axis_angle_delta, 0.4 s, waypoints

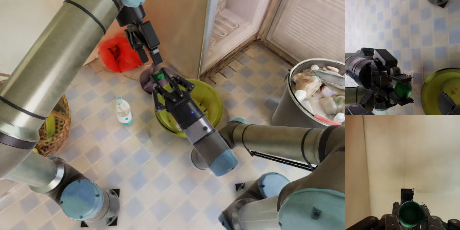R 287 51 447, 79 55 26, -57 82 0, 32. L 310 67 477, -49 -34 -80, 66 45 -60, 88. Camera -120 28 918, 50 -2 -86, -4 -100 0

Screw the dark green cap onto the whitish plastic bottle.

right position: 0.0 0.0 0.0; gripper: 0.0
left position: -0.2 -0.1 -0.2; rotation: -0.26 0.71 0.66 0.3; gripper: 5.2
